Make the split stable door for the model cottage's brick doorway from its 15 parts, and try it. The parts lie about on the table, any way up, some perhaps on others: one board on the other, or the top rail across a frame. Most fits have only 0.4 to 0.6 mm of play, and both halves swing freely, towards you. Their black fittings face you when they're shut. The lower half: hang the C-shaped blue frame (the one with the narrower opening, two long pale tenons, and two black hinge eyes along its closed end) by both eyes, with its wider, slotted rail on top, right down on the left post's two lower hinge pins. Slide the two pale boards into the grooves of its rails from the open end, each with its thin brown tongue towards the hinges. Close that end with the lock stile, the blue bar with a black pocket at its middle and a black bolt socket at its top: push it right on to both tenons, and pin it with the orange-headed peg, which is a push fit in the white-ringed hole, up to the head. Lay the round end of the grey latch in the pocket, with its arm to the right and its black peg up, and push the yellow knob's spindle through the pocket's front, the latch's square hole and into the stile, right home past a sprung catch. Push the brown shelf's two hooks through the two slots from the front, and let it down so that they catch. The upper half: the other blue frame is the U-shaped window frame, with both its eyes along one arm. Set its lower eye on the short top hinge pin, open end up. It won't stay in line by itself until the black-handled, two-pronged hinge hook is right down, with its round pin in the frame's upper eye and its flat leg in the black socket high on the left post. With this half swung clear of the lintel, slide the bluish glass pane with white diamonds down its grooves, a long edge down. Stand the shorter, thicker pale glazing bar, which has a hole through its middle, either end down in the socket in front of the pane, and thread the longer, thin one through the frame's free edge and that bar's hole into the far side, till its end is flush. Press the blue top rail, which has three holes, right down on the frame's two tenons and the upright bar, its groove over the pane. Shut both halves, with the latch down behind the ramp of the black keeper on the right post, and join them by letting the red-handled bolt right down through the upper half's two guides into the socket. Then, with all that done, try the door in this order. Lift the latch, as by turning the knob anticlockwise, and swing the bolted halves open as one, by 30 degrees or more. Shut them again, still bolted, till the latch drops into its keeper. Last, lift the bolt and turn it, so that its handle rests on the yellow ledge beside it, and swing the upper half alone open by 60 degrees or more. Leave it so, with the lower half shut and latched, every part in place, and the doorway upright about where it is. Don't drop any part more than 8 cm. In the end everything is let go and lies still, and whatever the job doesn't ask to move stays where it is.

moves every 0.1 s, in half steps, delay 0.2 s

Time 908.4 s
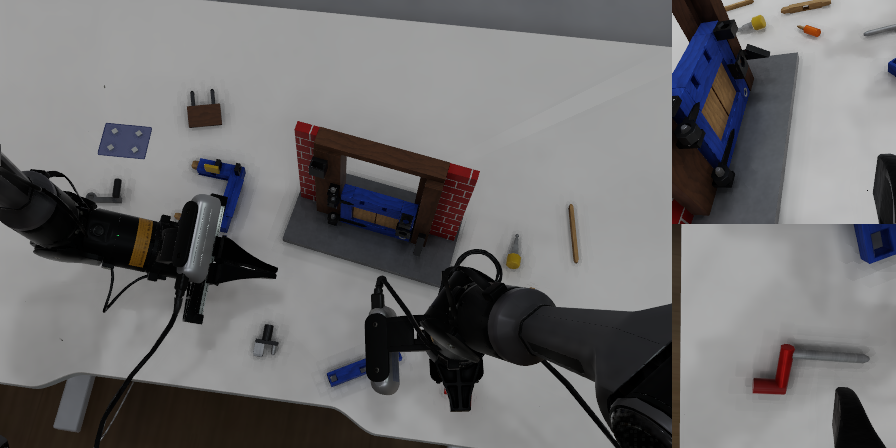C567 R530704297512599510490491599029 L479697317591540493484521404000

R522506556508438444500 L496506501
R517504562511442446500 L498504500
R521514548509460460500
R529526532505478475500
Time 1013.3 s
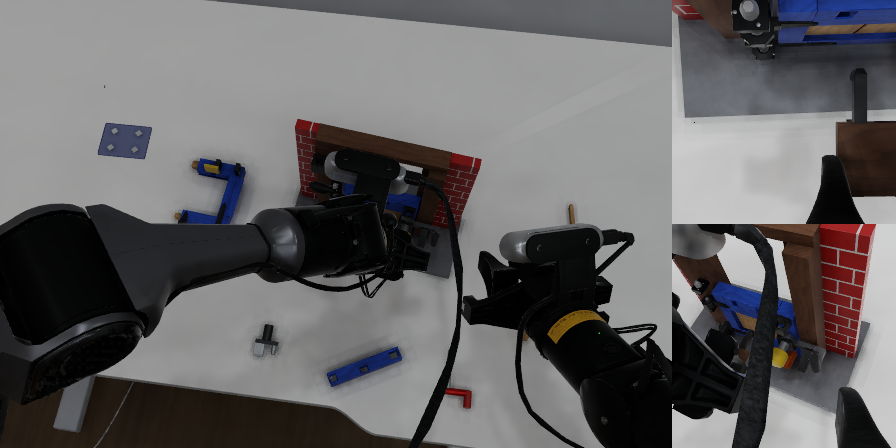C567 R540673312473560575596519519027 L506698326509594532597499475045

L493500505
L494500503
L494500501
L494498501
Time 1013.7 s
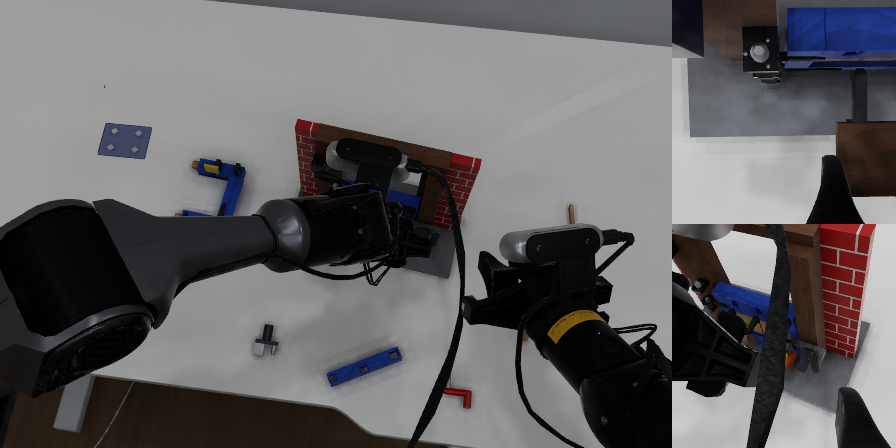C567 R540673312473560575596519519027 L506698329509594533597499477045

L494498501
L496498501
hold
hold
hold
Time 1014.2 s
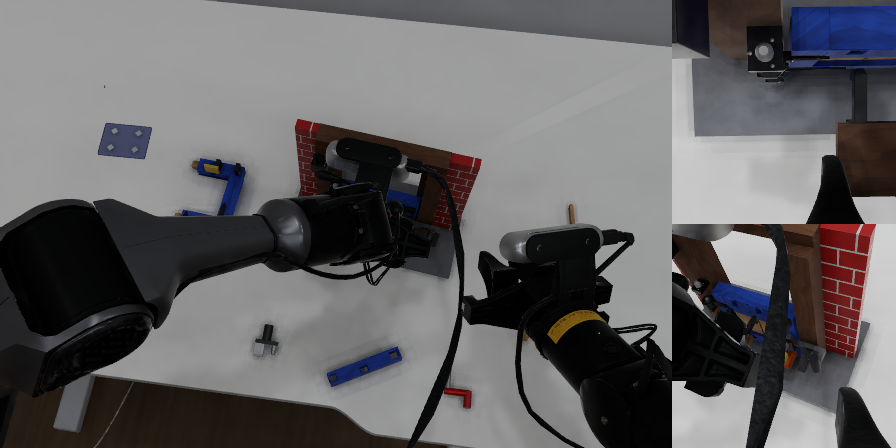C567 R540673312473560575596519519027 L505698329508594533597500477045

hold
L500498502
L501498504
hold
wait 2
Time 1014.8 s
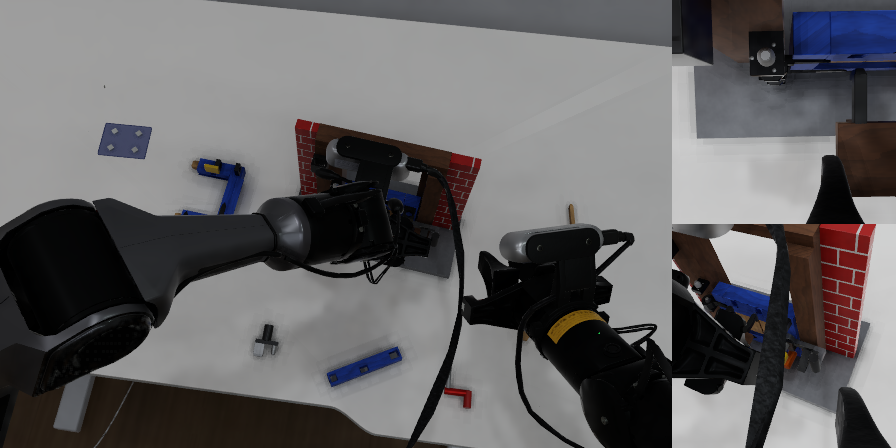C567 R540673312473560575596519519027 L505697330508594533597501477045

hold
L502500502
L503500504
L503500508
L501502508
L501502508
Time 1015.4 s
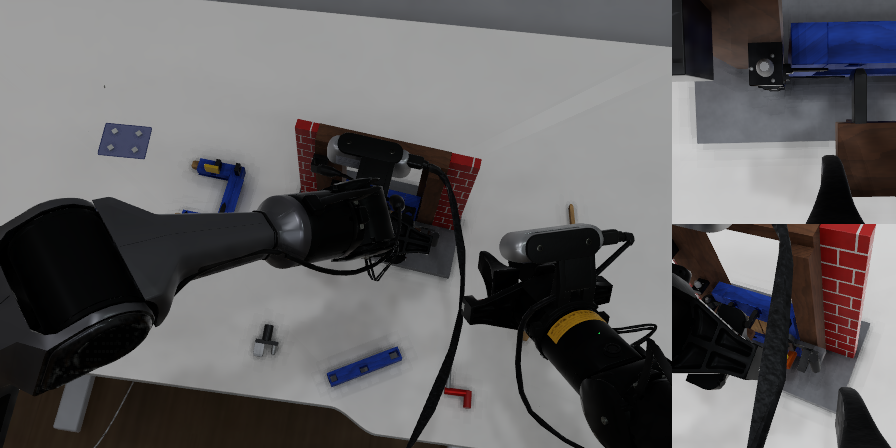C567 R540673312473560575596519519027 L506697331508594534597501476045

L503502508
L503502506
L503502506
hold
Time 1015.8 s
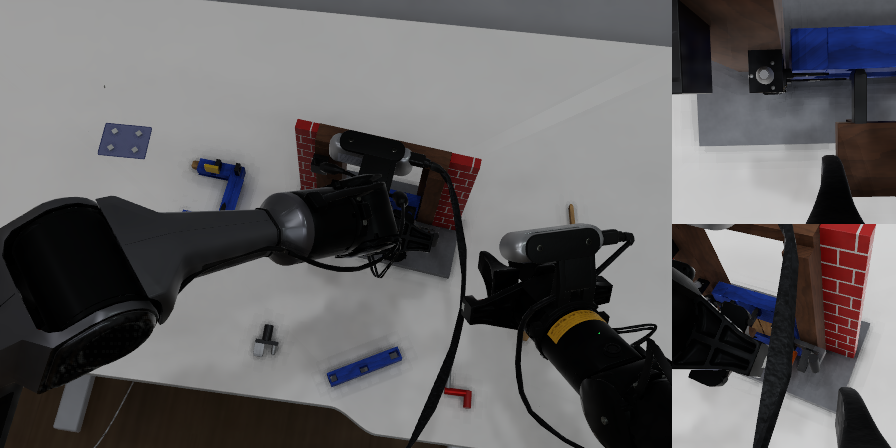C567 R540673312473560575596519519027 L506697331507594533597502476045

hold
hold
L503500510
L506500517498498500490
